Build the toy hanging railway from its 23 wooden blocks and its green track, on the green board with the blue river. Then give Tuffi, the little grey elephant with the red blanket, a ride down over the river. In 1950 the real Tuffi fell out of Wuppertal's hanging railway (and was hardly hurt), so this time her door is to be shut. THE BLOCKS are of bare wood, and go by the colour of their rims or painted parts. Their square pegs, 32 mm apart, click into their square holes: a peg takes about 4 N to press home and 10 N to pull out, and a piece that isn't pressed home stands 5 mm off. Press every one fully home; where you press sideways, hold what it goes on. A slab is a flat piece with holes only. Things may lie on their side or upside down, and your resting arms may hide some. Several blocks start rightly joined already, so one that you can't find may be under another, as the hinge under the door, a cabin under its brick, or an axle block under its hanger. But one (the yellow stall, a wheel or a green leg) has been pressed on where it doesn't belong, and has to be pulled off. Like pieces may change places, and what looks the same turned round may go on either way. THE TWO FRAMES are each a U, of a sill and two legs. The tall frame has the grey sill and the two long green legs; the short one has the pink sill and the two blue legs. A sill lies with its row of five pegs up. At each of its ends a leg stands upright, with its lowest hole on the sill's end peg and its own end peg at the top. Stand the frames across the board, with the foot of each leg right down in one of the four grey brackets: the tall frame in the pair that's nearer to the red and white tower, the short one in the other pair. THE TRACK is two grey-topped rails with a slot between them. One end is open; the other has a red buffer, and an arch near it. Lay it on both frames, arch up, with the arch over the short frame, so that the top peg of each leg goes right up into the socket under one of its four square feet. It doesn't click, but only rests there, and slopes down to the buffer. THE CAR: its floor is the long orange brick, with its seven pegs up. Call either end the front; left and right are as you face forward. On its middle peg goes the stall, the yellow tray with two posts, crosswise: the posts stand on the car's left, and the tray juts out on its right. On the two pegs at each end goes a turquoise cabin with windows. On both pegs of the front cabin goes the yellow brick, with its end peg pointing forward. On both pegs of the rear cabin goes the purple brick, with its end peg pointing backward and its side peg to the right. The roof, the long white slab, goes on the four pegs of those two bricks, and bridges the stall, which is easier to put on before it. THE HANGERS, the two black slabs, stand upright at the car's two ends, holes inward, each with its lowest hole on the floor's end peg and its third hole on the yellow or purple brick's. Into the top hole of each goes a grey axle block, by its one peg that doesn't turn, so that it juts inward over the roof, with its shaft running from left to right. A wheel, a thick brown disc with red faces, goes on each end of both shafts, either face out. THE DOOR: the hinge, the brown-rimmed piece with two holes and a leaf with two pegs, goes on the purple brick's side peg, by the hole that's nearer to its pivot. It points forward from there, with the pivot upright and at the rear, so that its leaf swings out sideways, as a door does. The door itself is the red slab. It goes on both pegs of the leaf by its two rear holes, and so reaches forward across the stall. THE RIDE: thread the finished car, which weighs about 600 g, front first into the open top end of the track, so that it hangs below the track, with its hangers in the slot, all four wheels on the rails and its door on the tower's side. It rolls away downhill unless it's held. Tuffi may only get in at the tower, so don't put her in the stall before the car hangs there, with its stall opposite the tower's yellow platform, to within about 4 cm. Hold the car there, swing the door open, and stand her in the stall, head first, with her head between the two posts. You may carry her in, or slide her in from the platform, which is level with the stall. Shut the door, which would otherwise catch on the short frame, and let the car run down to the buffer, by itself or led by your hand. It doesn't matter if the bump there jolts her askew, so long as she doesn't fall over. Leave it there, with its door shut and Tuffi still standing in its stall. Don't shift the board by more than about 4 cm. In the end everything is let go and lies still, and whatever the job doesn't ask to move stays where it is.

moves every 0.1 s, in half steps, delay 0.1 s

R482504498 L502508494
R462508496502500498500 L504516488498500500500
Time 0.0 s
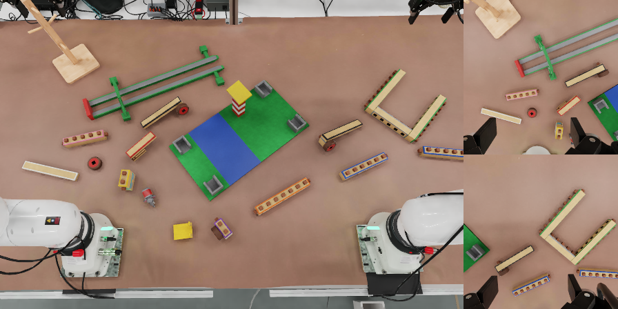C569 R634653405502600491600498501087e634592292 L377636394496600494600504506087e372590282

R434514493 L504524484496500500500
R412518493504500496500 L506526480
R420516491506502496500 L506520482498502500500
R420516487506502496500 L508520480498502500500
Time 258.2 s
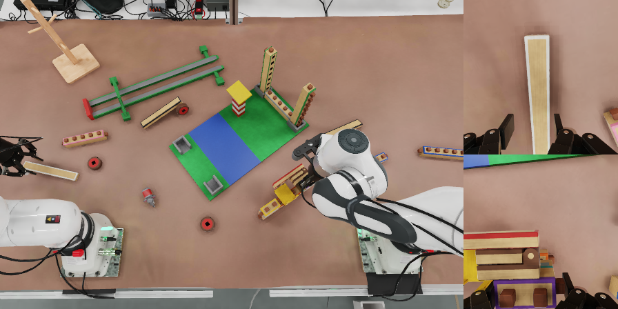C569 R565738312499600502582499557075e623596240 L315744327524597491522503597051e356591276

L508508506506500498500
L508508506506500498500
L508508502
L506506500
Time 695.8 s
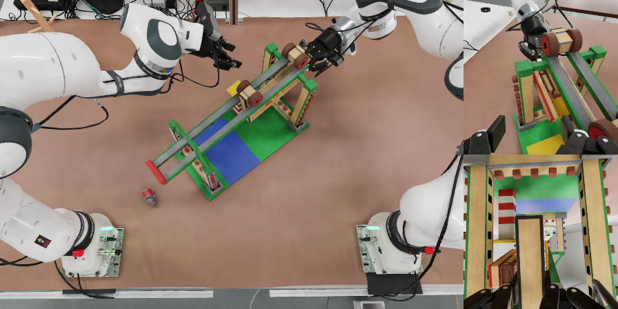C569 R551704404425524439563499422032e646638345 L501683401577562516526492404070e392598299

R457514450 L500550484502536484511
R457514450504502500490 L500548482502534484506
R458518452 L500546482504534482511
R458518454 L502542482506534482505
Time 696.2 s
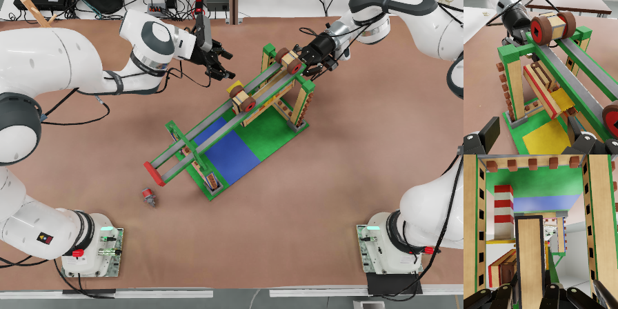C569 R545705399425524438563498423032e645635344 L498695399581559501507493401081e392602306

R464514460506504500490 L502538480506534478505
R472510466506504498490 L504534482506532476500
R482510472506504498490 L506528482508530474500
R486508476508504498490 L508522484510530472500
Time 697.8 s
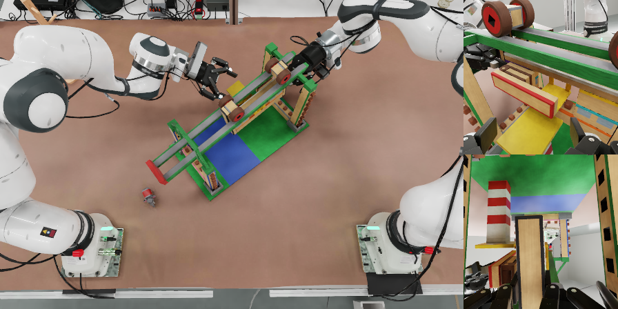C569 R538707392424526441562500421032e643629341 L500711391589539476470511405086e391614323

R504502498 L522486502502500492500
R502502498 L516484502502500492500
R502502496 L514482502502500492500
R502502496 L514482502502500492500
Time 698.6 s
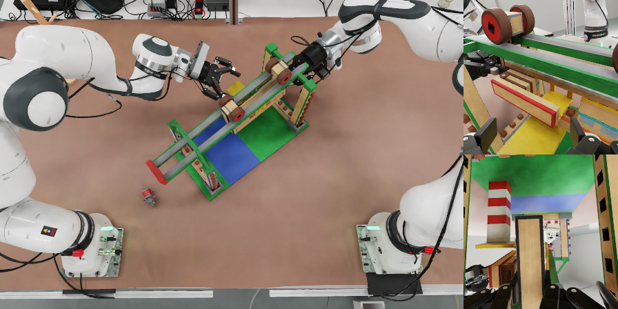C569 R538707392424526441561500421032e644629341 L503710391590536476470513406086e391615324

R502502496
R502502496
R502502498
hold
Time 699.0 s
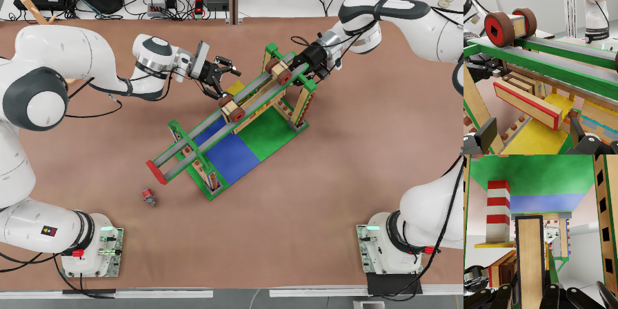C569 R538707392424526441562501421032e644630341 L503709391591535477471513405086e391615324

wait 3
R502502502
R502502502
R502502502 L506504496
R502502502 L512508494
L522514490
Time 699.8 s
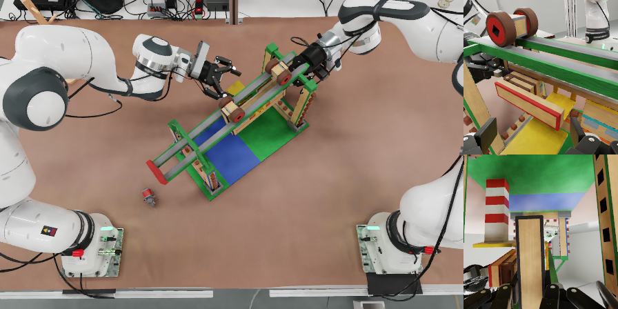C569 R538707392424525440562501422032e644630341 L503709391591535477471513405086e391615324

L532518488
L540520488
L546520488
L544516494
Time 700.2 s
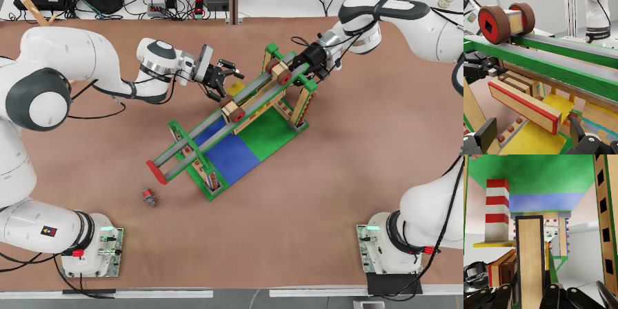C569 R538707392424525440562501422032e644630341 L507712389591535477471513405086e392616325

L542514500
L532508510
L524504518
L512500524
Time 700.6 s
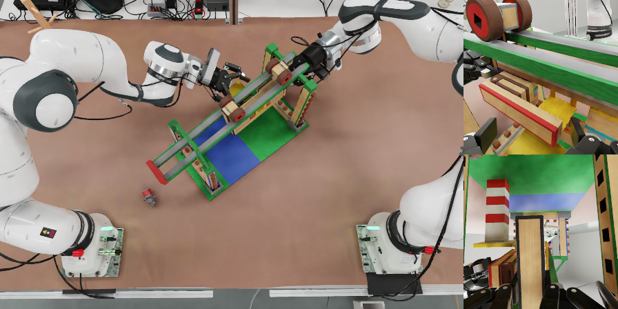C569 R538707392424525440562501422032e644630341 L512714388591536477471513405086e395618326

L502500528
L492500534
L484500542
L479500552
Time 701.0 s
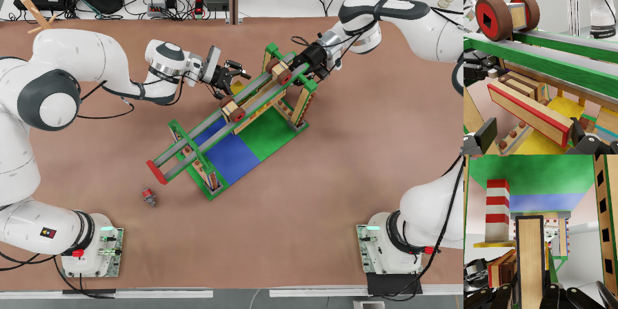C569 R538707392424525440562501422032e644630341 L512713391591535478472514405086e395619327

L477498560
L483496566498506502500
L487496568496506502500
L493496570496506502500
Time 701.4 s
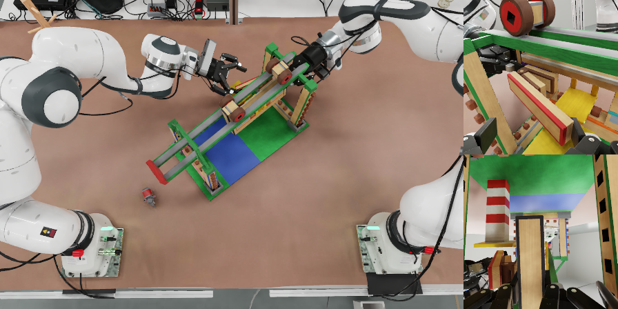C569 R538707392424525440562501422032e644630341 L509713400592535480473515405086e394622329

L499498568496506502500
L505498566496508504500
L509498566496508504500
L515498564496508504500
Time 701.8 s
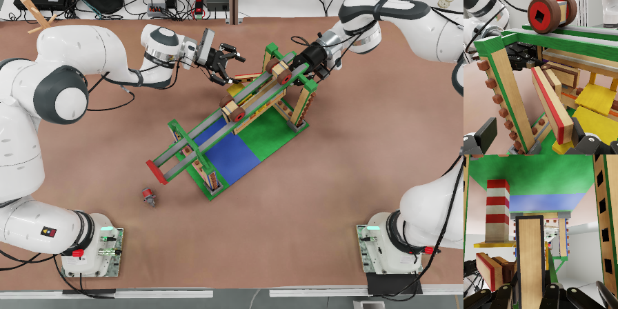C569 R538707392424525440562501422032e644630341 L508711410592534480474516405086e394627333

L521498564496506506500
L527500560496506506500
L531502554496508508500
L528506538498508508500
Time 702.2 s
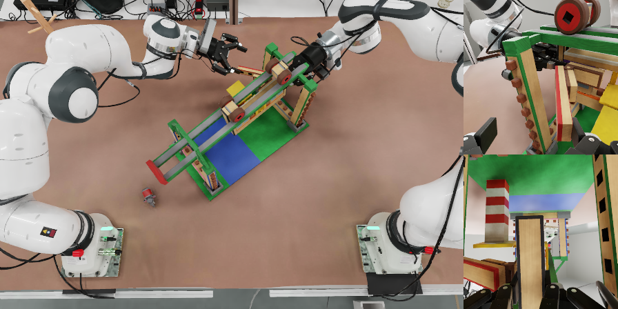C569 R538707392424525440562501422032e644630341 L510710419592532480474515405086e396635337

L528506530498508508500
L524508524498508508500
L522508518498508508500
L516508512498508510500
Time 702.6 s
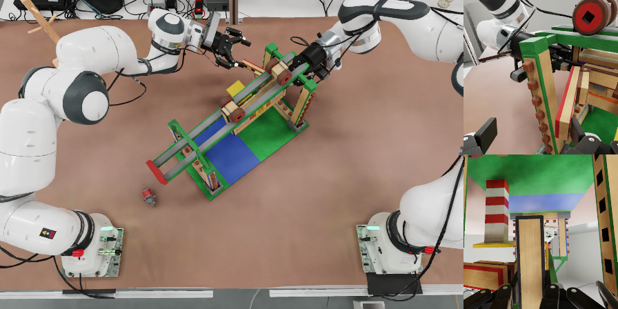C569 R538707392424525440562500422032e644630341 L513709425593532480474515405086e398641339

L514510508498506510500
L514510506498506510500
L514508506498506510500
L514508506498508510500
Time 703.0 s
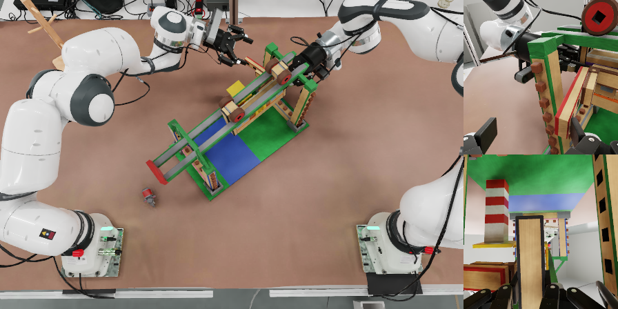C569 R538707392424525440562500422032e644630341 L515708427593531480474515405086e400646340

L516508506498508510500
L512510502498508510500
L510512498498506510500
L506512494498506510500
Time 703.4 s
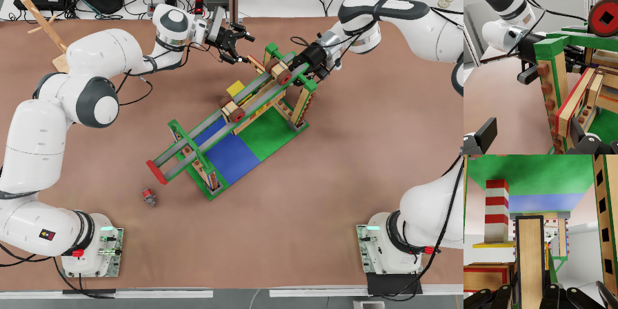C569 R538707392424525440562500422032e644630341 L517708429593531479474515405086e401649341

L504512492498506512500
L502510490498506512500
L502510490498506512500
L504508492500506508500
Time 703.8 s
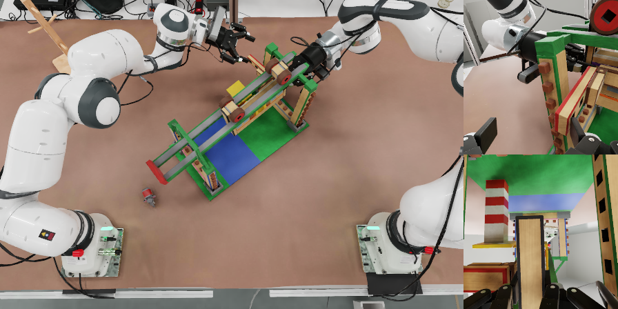C569 R538707392424525440562500422032e644630341 L517708429592532479473514405086e402650341

L504506494500504506500
L502506498
L498504500
hold
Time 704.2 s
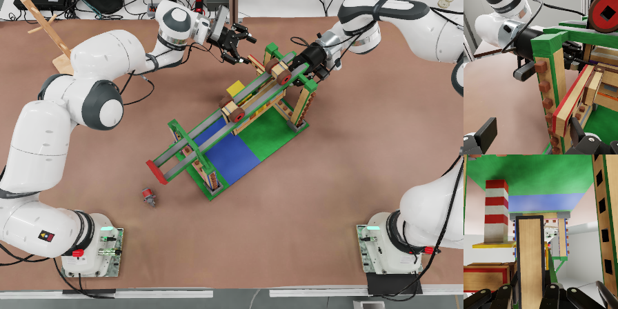C569 R538707392424525440562500422032e644630341 L518709428590536477470513405086e403651341

hold
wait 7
L494496498
L490496498
L486494498
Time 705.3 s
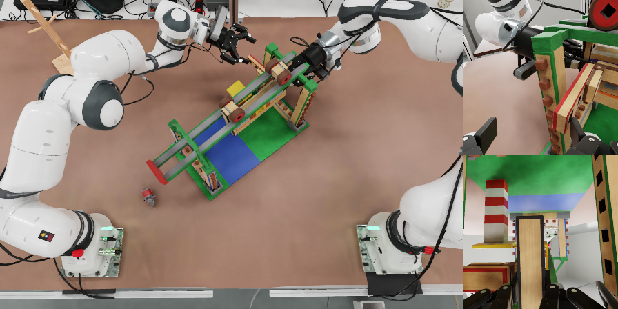C569 R538707392424525440562500422032e644630341 L517710429590536477470513405086e403651341

L484492496
L482492494
L482492492
L480492490
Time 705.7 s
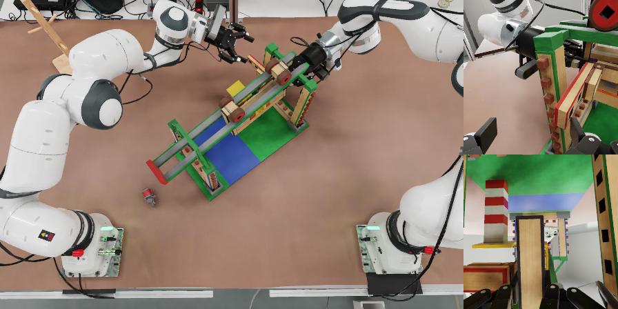C569 R538707392424525440562500422032e644630341 L515709430591535477471513405086e402651341

L478492490
L478492488
L476492488
L464490486
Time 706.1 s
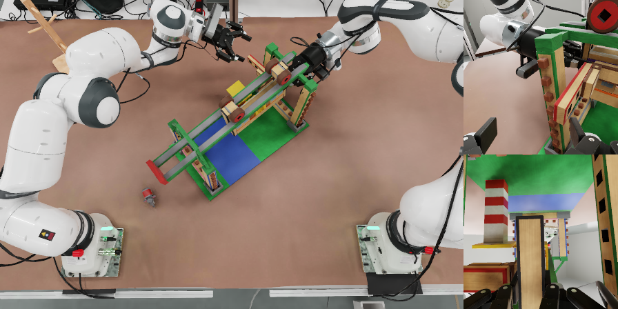C569 R538707392424525440562500422032e644630341 L513708430591535477471512405086e400649341

L450488483500502500500
L428494471494500504491
L412498459488498508491
L412504453486498510491
